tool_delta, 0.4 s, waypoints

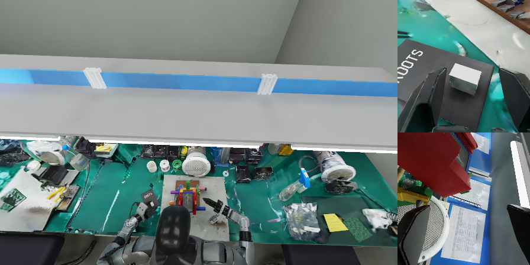R 56 901 284, -88 1 48, -15 -95 -26, 71. L -263 1064 297, 53 41 74, 81 0 -58, 51. Camera 1090, 2 76 64, 100 -2 0

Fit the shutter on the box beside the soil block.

R501500501499501500501 L502491495463500517502
